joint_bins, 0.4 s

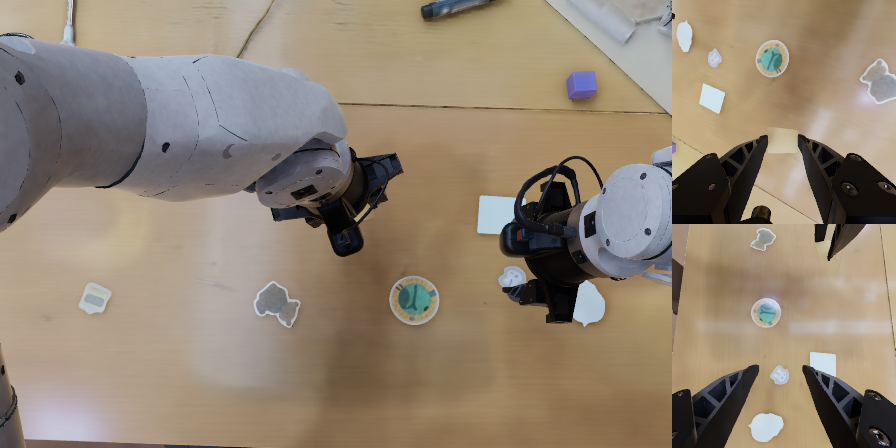R joints -131 68 84 -125 74 -10 13, 277 -204 93, -1 31 -95, 100 -3 -2, 55. L joints 150 87 -121 -102 -30 -8 -21, 352 -21 79, 0 -24 -97, -31 92 -23, 35. Camera 149 0 858, 23 0 -97, 0 -100 0

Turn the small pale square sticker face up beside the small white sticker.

134 93 115 144 124 83 157 170 125 86 138 105 163 111 179 75
